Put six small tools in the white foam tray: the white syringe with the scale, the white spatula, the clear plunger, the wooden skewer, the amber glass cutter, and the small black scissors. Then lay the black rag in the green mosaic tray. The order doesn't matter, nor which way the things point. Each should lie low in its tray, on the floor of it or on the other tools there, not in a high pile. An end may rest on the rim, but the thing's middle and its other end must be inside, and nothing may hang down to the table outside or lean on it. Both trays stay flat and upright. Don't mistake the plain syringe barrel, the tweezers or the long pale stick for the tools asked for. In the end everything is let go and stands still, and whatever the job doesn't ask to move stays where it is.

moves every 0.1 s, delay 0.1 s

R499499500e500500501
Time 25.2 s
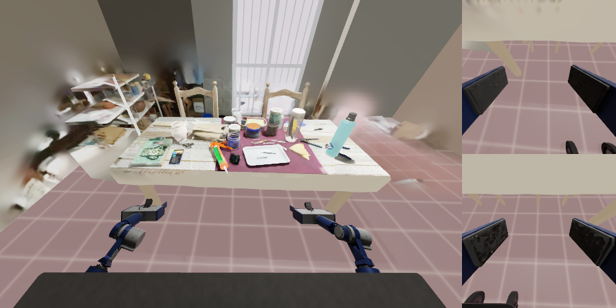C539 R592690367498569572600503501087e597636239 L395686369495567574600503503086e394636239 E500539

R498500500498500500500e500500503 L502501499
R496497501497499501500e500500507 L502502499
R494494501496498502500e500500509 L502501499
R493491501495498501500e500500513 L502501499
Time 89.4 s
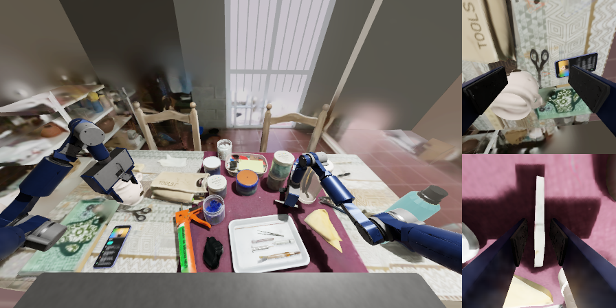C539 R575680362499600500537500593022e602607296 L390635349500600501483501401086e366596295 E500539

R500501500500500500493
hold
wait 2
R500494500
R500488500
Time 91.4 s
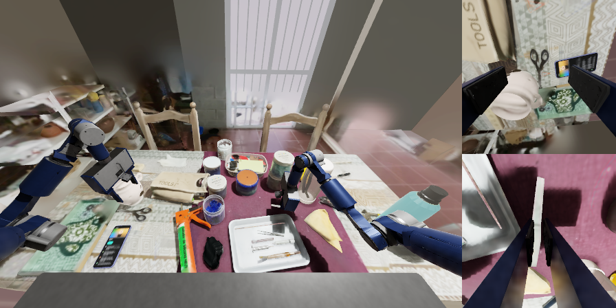C539 R565672350500600501513499599011e604610292 L390635349500600501483501401086e366596295 E500539

R471499449499478500500e503513486
R478500456498482500500e502510489
R487499472499488501500e501506493
R495500489500495500500e501503497
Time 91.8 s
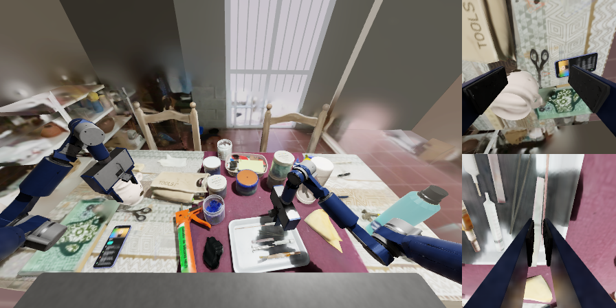C539 R553672331499600500483500599011e605615287 L390635349500600501483501401086e366596295 E500539

R499501498
hold
hold
hold
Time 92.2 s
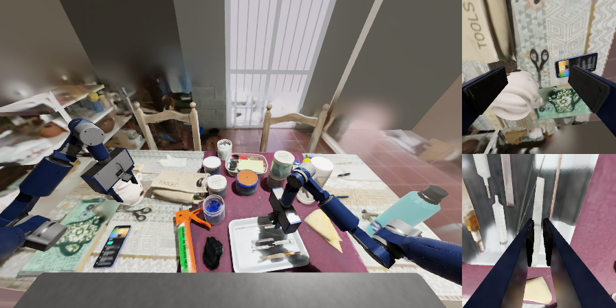C539 R553672329500600500481500598011e605616286 L390635349500600501483501401086e366596295 E500539

R500502500
R500504500
R500505500
R500505500
R500504500
R500504500
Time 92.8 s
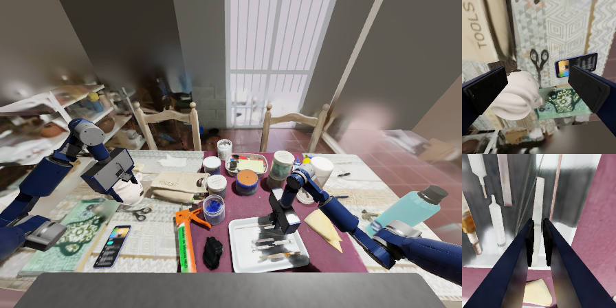C539 R553674330500600500481500598011e605616286 L390635349500600501483501401086e366596295 E500539

R500504500
R500504500
R500504500
R500504500
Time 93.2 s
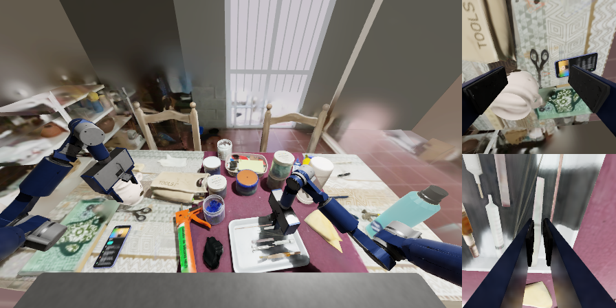C539 R553675330500600500481500598011e605617285 L390635349500600501483501401086e366596295 E500539

R500504500
R500504500
R500504500
R500504500
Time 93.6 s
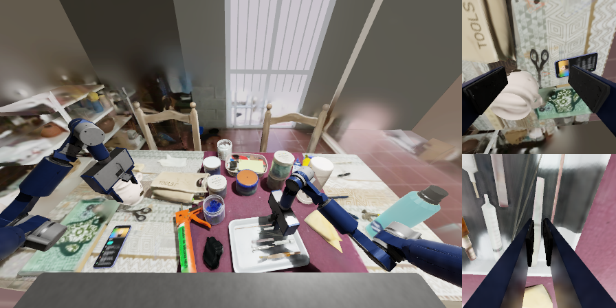C539 R553677330499600500481500598011e605617285 L390635349500600501483501401086e366596295 E500539

R500502500
hold
hold
hold
R500501500500500500513
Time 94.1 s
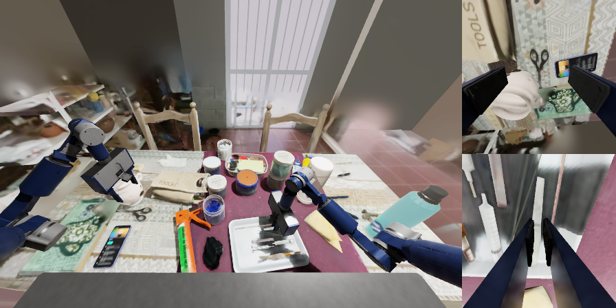C539 R553677330500600500481500598011e605617285 L390635349500600501483501401086e366596295 E500539

R500500500500500500513
R500500500500500500505
hold
hold
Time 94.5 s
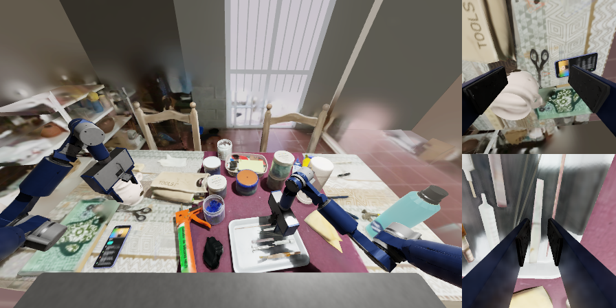C539 R553678330500600500481500598023e605617285 L390635349500600501483501401086e366596295 E500539

hold
R500494500
R500488500
R500486500
R500487500
R500490500
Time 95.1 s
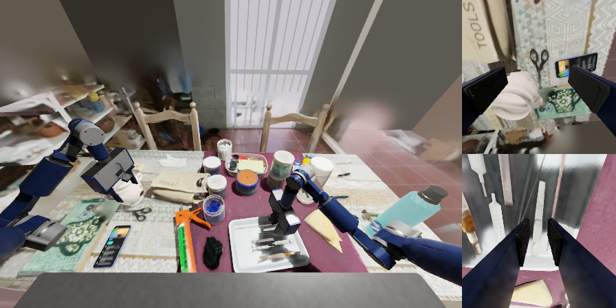C539 R553673329500600500480500598023e605616286 L390635349500600501483501401086e366596295 E500539

R500495500
hold
hold
hold
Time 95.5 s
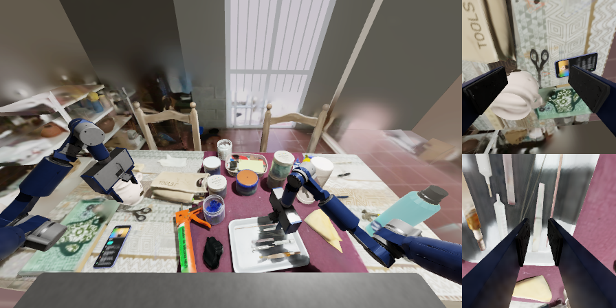C539 R553671329500600500480500598023e606616286 L390635349500600501483501401086e366596295 E500539

R505498500499504501500e504501498
R517490498498512502500e511502495
R533481495498521502500e521503491
R547474493498527502500e528502488
R556470491499530501500e532501486
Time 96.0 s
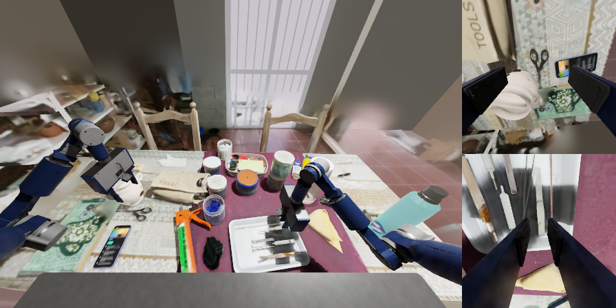C539 R563665328497600498504502600023e611616284 L390635349500600501483501401086e366596295 E500539

R560470488500530498500e532499486
R556472487501527497500e529497487
R545477488502521497500e523497489
R528487492501512497500e515498493
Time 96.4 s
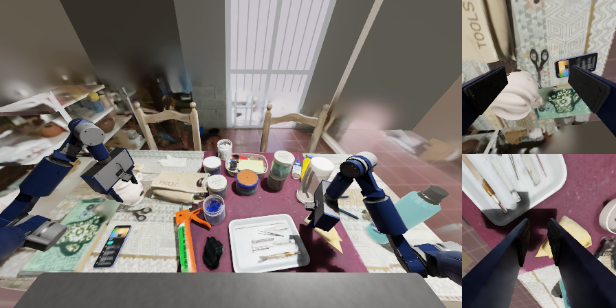C539 R586652322498600500545501589023e623616278 L390635349500600501483501401086e366596295 E500539

R510496497500504499500e506499498
R502499499
hold
hold
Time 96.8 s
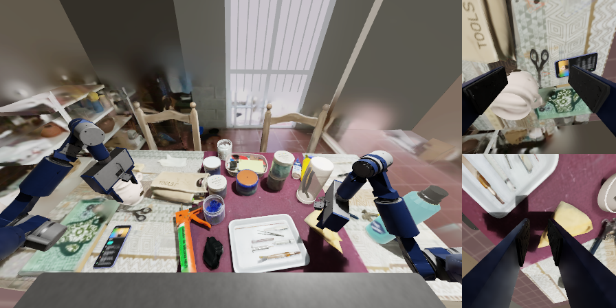C539 R591650321499600500551500586023e627615277 L390635349500600501483501401086e366596294 E500539

hold
L501511502500499499500e502506498
L504540504e508522490
L504571503500500499500e513538479
L502587497e516544471
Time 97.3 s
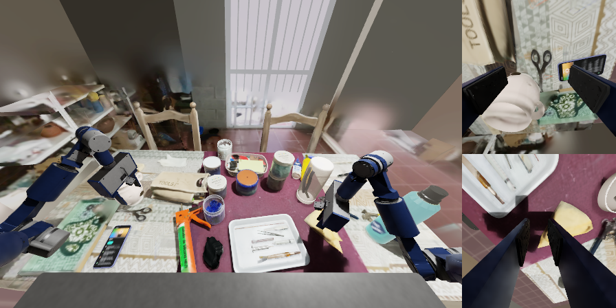C539 R591650320499600500551500586023e627615277 L391646350501600502483502401086e368602291 E500539

L500582490499500501500e515539470
L499555489e510525479
L499522494e504510491
L500505498
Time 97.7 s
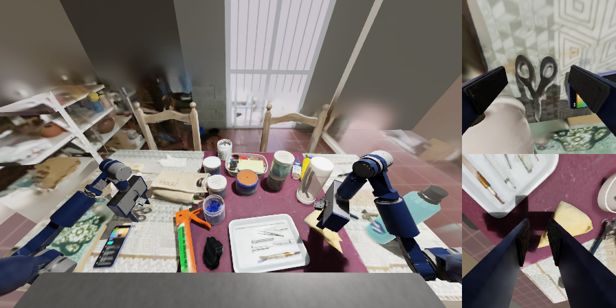C539 R591650320499600500551500586023e627615277 L391674347500600500483500401086e373615281 E500539

hold
hold
hold
R500500500500500500540 L500503500
R500500500500500500540 L500505501
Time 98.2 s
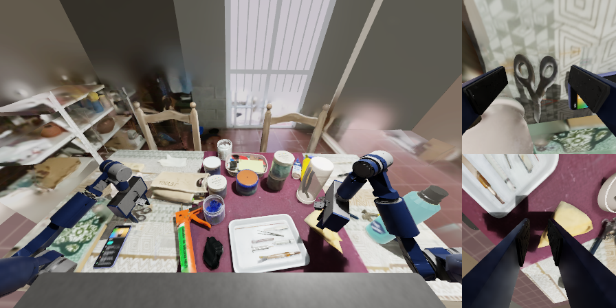C539 R591650320499600500551500586035e627615277 L391674347500600501483501401086e373616281 E500539

R500501500500500500540 L500506500
R500501500500500500524 L500506500
R500500500500500500506 L500506500
L501505500
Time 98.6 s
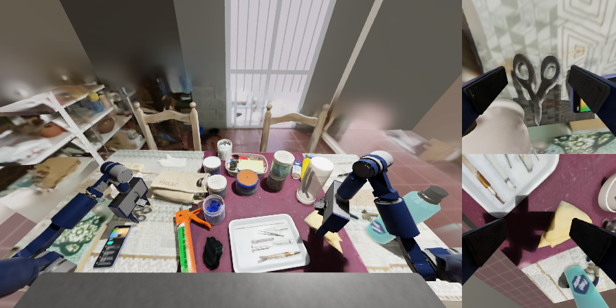C539 R591650320499600500551500586086e627615277 L391676348500600501484501401086e373616281 E500539

L500504500
L500504500
L500504500
Re505496501 L500504500
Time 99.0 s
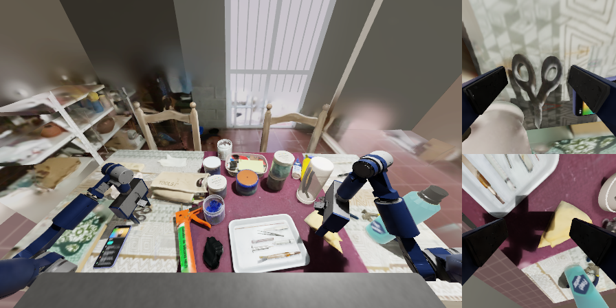C539 R591650320499600500551500586086e627615277 L391678348501600501484501401086e373616280 E500539

Re505496501 L500504500
L501504500
L500504500
L500504500
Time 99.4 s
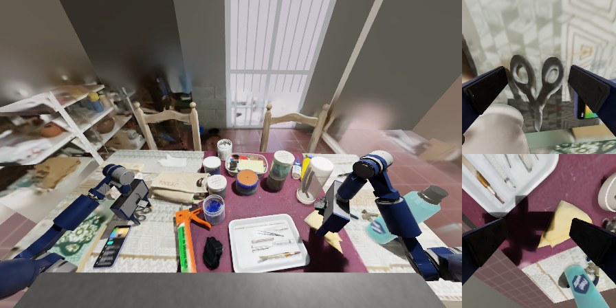C539 R591650320499600500551500586086e628614277 L391680348501600501484501401086e374617280 E500539

L500504500
L500504500
L500502499
hold
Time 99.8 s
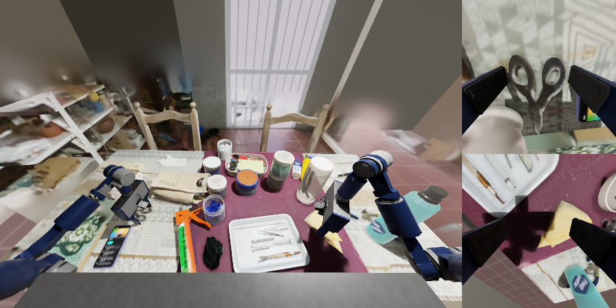C539 R591650320499600500551500586086e628614277 L391681348500600501484501401086e374617280 E500539

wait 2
L500501500500500500460
L500501500500500500460
L501503499500501500460
L501500500500500500460
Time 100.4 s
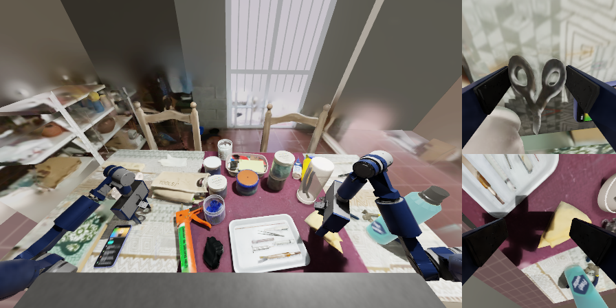C539 R591650320499600500551500586086e628614277 L391681347501600500484500401073e374617280 E500539

L500500501500500500460
L503498497
L506496493
L507496492
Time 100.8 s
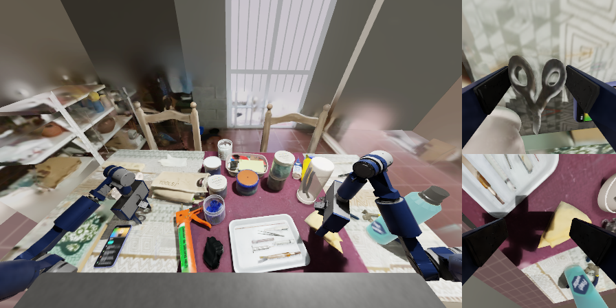C539 R591650320499600500551500586086e628614277 L392680347501600501484501401073e374617279 E500539

L505498494
L502494497
L500488499
L500486500
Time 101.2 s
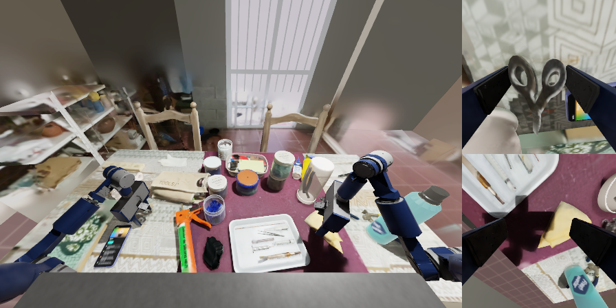C539 R591650320499600500551500586086e628614277 L394678344501600500483500401073e374618278 E500539

L500486501
L500486501
L500486500
L500490500
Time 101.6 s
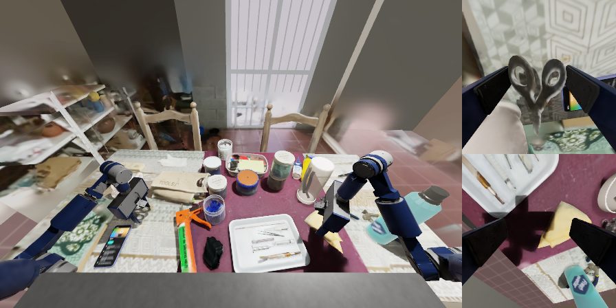C539 R591650320499600500551500586086e628614277 L394672344500600500483500401073e374617280 E500539

L500496500
hold
hold
hold
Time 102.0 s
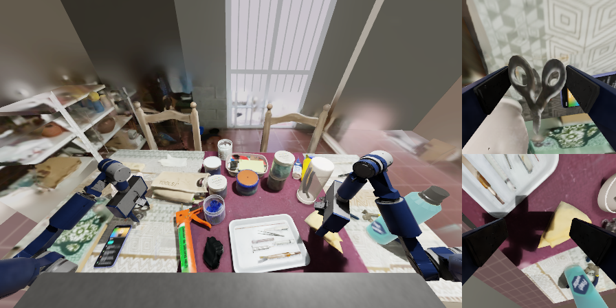C539 R591650320499600500551500586086e628614277 L394670344500600500483500401073e374616281 E500539

L502500499e501500500
L508500498499498500490e504501502
L516499495498496499490e508502503
L524498493498494498490e511503504
L529497491497492499490e515504505
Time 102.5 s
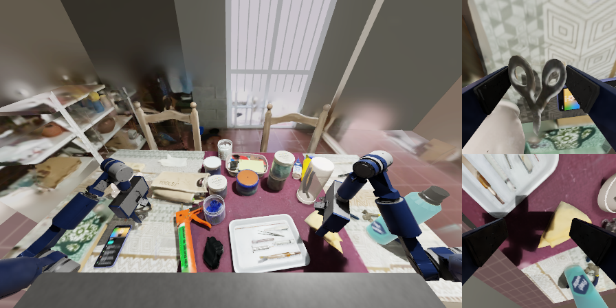C539 R591650320499600500551500586086e628614277 L398670343501600499489499401073e376617281 E500539

L534495489496491499490e518504507
L538493487496490499490e521504507
L541491485496490499490e523504507
L542489484496489499490e525503508
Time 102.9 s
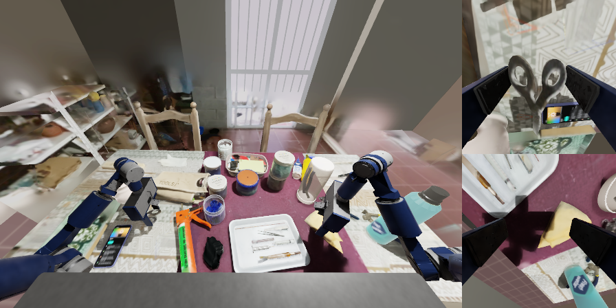C539 R591650320499600500551500586086e628614277 L413667337503600493504493400073e384619284 E500539

L541487483496488500490e526502508
L542485482496488501490e528501509
L540483482497488502490e529500509
L537481483498489502490e529499508
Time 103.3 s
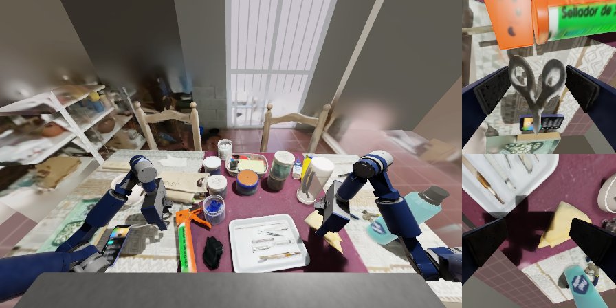C539 R591650320499600500551500586086e628614277 L431662329504599487523487404073e395619287 E500539

L533481484498489502490e528498507
L530481484499489503490e527497506
L528481485500490503490e526497505
L524482487500491503490e524496505
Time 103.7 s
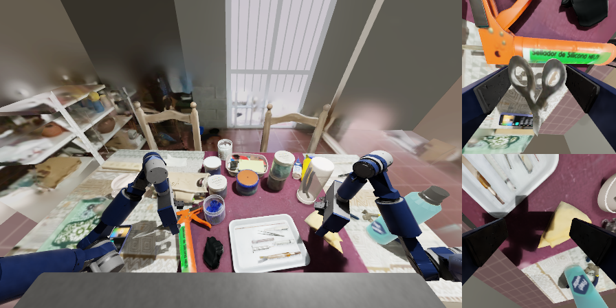C539 R591650320499600500551500586086e628614277 L445653322502599486541486410073e407619290 E500539

L520484488500492502490e521496504
L516486491501493502490e517496503
L512488493501495502490e514497502
L509491495501497501490e510498501
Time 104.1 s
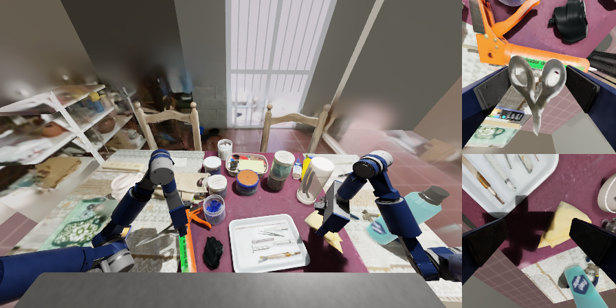C539 R591650320499600500551500586086e628614277 L452647317500599486552488415073e415617291 E500539

L505495497500498500490e506499501
L502499499e502500500
hold
hold
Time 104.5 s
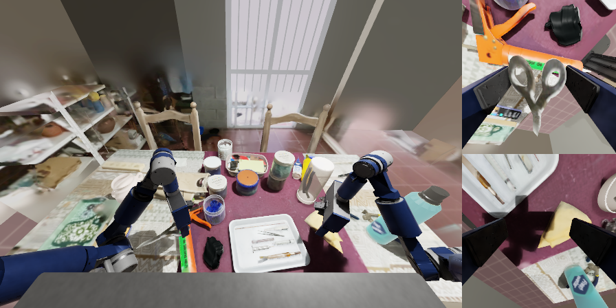C539 R591650320499600500551500586086e628614277 L454645316500599487554489416073e418616292 E500539

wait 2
L503501500500499500490e502500500
L511503502500495500490e506499501
L522507504499491500490e511497502
L532510506499487501490e515495502
L541513507499483501490e519493503
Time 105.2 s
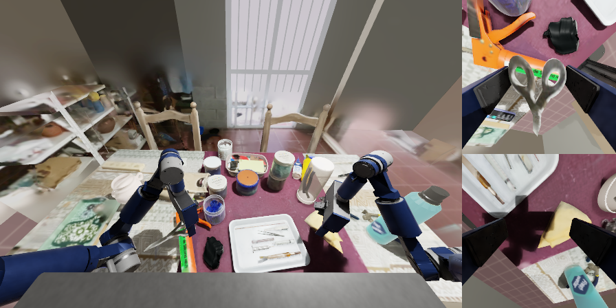C539 R591650320499600500551500586086e628614277 L461647317501599485562488423073e421615292 E500539

L547515507499481500490e522492502
L550517508500479501490e525490501
L551519508501478502490e528488501
L552520508502477502490e528487501
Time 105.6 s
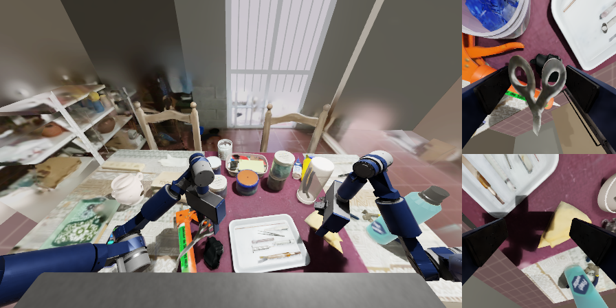C539 R591650320499600500551500586086e628614277 L481654320504599485584489446073e431612293 E500539

L550520507502477503490e528485500
L545520507503478503490e528484499
L542519507504478502490e526485498
L536518507504480502490e524485498
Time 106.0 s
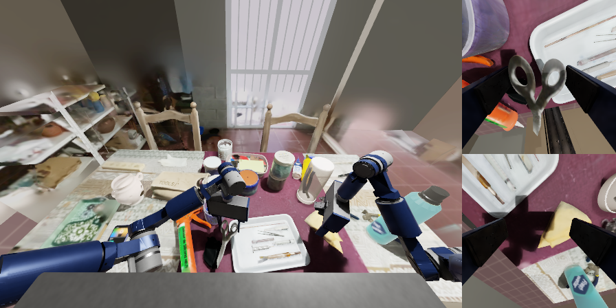C539 R591650320499600500551500586086e628614277 L502664323503599490598494479073e442605292 E500539

L530515508505482502490e521485498
L524512507505485501490e518487497
L519509506504488500490e514490497
L514507505503491501490e511491498
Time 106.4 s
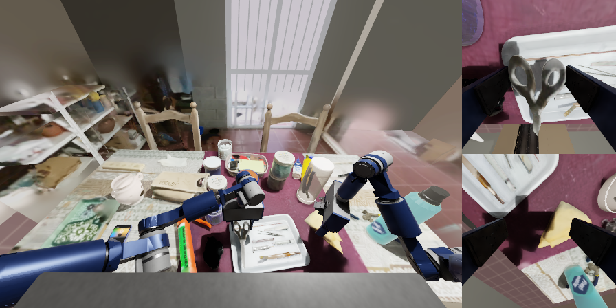C539 R591650320499600500551500586086e628614277 L514670326503600498600497505074e451600291 E500539

L508504503502495500490e507494499
L503501501e501500499
hold
hold
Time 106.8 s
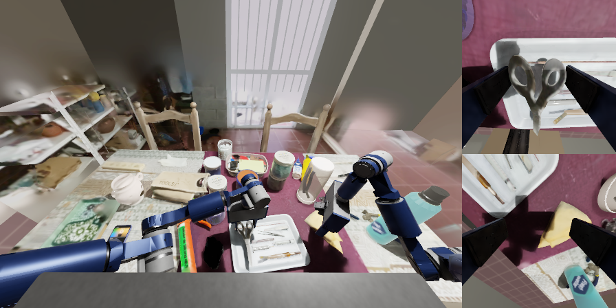C539 R591650320499600500551500586086e628614277 L517671328503600501599497512074e453598291 E500539

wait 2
L500503500
L500505500
L500506500
L501506500e508504490
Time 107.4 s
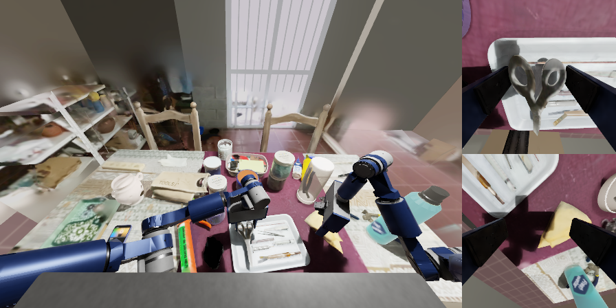C539 R591650320499600500551500586086e628614277 L517672328503600501599497512074e454598290 E500539

L501505500e509505488
L500504499
L500504499
L500505500
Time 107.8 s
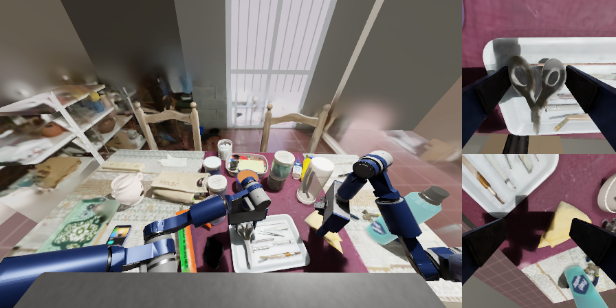C539 R591650320499600500551500586086e628614277 L517674328503600501599497512074e455600287 E500539

L500505500
L500504500e506501494
L500504500e507501493
L501505500
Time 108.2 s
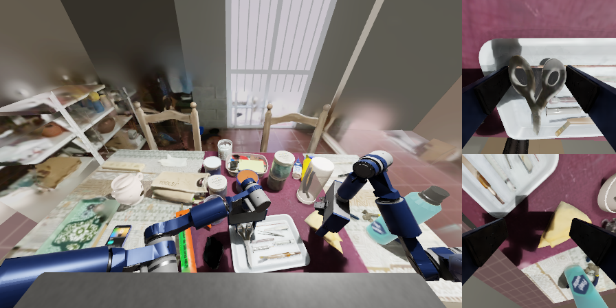C539 R591650320499600500551500586086e628614277 L517676328503600501599497512073e456600286 E500539

L500505500
L500504500
L500503500
hold
